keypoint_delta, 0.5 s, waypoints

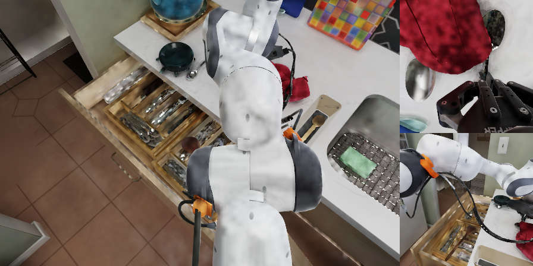R 119 710 700, -11 95 29, -94 0 -35, 11. Camera 952, -1 87 49, 100 2 0

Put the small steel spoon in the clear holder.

R500501501490499501510500508
